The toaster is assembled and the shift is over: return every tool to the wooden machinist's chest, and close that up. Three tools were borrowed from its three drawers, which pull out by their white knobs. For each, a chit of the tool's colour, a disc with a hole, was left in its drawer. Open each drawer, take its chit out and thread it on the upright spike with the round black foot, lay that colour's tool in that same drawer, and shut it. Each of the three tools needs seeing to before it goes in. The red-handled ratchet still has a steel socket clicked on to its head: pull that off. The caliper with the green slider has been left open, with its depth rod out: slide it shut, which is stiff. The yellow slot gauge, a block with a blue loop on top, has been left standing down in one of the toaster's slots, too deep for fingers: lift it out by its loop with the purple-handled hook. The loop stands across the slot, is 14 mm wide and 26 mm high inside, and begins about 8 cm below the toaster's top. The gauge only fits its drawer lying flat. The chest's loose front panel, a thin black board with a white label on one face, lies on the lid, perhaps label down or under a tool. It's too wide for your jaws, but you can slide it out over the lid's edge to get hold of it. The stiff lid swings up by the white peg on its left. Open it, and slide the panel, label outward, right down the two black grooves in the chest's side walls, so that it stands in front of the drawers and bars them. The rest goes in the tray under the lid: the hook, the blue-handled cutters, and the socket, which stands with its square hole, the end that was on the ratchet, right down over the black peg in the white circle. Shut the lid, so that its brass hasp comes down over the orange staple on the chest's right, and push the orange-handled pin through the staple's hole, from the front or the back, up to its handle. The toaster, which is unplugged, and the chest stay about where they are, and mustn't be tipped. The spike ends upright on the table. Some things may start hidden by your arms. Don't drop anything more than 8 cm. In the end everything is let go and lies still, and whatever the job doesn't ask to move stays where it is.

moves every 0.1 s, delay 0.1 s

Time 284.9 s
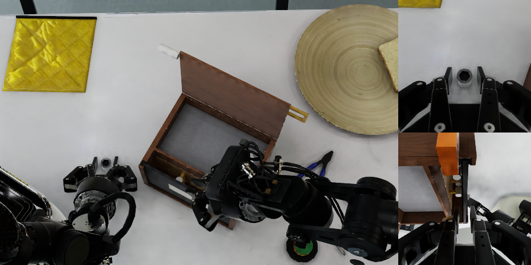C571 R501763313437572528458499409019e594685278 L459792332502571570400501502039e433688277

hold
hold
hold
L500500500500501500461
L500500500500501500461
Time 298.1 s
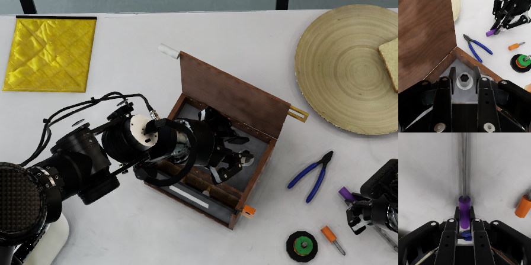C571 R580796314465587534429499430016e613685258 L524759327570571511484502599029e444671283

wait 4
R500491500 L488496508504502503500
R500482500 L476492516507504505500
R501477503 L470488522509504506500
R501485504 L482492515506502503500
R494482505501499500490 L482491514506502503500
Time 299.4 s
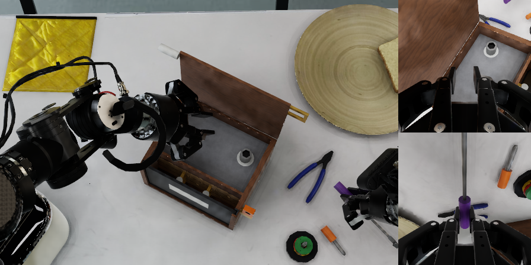C571 R574783314464588531431497428016e615677257 L506753339561578517495482598029e439663282

R479480505500497501490 L475489515508504506500
R472475507500496501490 L470486520509504506500
R483484506 L483490513506502503500
R481484505501497501490 L482490513506501504500
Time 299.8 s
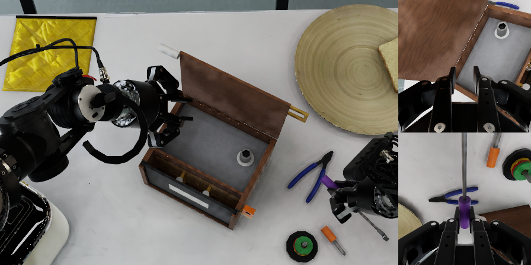C571 R567776316462588529434496425016e614675258 L496749344556580522501473596029e436659281

R475481504500497501490 L476488515508503506500
R468477506500496501490 L472484520510504507500
R468478506500496501490 L473483520510503507500
R467479506501495501490 L474482520510503507500
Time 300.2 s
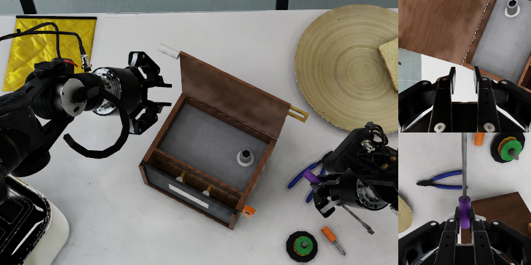C571 R557769316460588526437494423016e612673261 L486745351549582528509463592029e434655280

R468480505501495501490 L475483520510503506500
R466482505500495500490 L475482521510503506500
R465484506500496500490 L474481521510503507500
R464485506501496501490 L476480520510503507500
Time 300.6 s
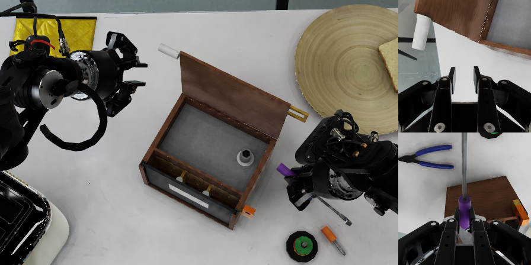C571 R544762317458588523441493419016e608672267 L474738358543583537518452586029e432651279

R465490506501495500490 L476480520510503507500
R464494507501495500490 L475480520510503508500
R463495507500496500490e474495522 L475480520509503507500
R464496509500497499490e471494522 L476479519509503507500
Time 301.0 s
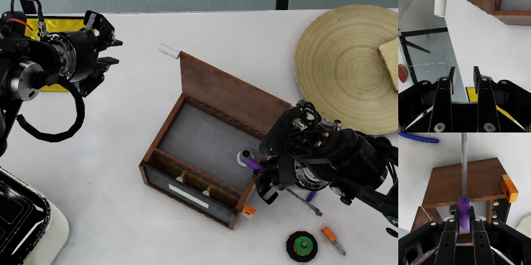C571 R528759319456588520446492416016e598673275 L463730367535581547530443577029e431648277

R464496514502496499490 L474480519509502508500
R465498513502496499490 L476479519509503507500
R466500514501497499490 L487487512506502504500
R466500516502498500490 L496495504
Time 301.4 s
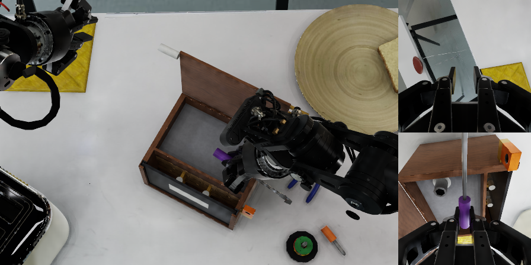C571 R516759324457588520449495414016e588672282 L454723373529579554538439570029e430647277

R468500515e467495513
R479500509e475492508
R485500509502498499490
R485502510
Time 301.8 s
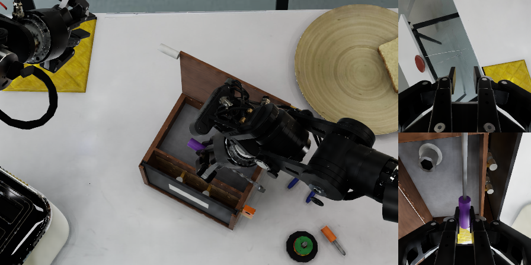C571 R506759329457588521450496413016e577672286 L454722374528579554538439569029e430646276

R485503508502499500490 Le505497501
R488503507 Le505497501
R491503505 L505498501
R492502504
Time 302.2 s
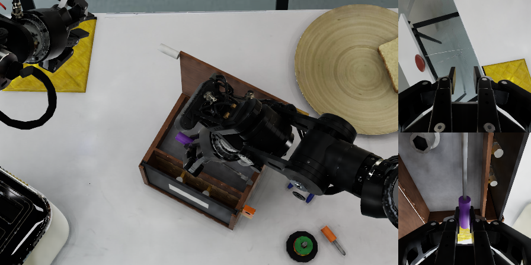C571 R500761332457587522451498413016e571673287 L454722374529579555538438569029e431646276

R493502503e490497502 L498502500
R494502503e490496501 L498502499
R494500504502500499490
R494500504
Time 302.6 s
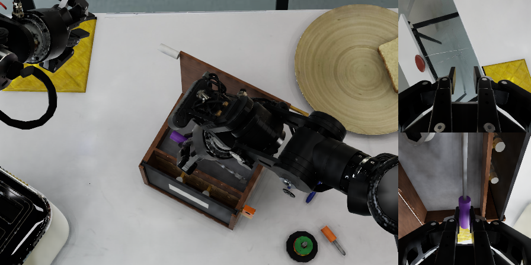C571 R498762333457588523451499413016e567673288 L453723374528579555538439569029e431646277

R495500503
R498499502
hold
hold
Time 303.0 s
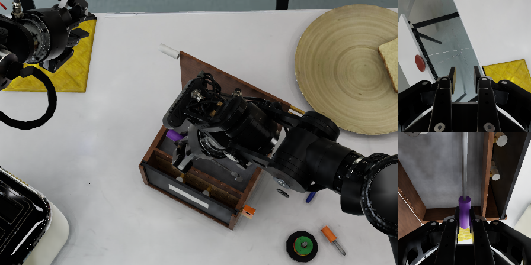C571 R497762334457587523451499413016e566674288 L453722374528579555538438569029e431646277

hold
R500506501
R501512500
R501513498
R500511499
R500509500
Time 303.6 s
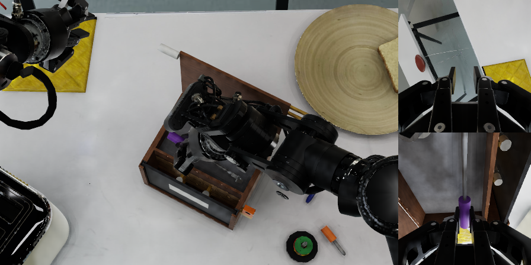C571 R497766334457587523451499413016e566676288 L453722374528579555538438569029e431645277

R500509499
R500508499
R499508499
R500509499
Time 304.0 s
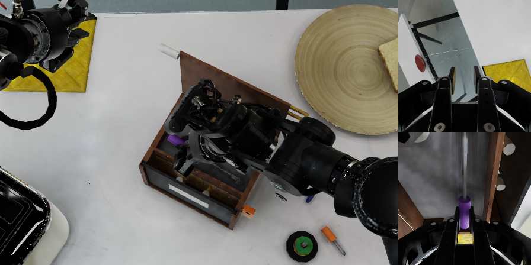C571 R497769334457587523451499413016e565678288 L453722374528579555538438569029e431645277

R500507499
R500504500
hold
hold
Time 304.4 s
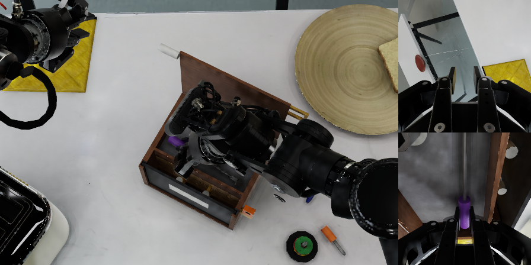C571 R497771334457587523451499413016e564679288 L453722374528579555538438569029e431645277

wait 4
R500500499500499500514
R500500500500499500510
R500500500500500500508
hold
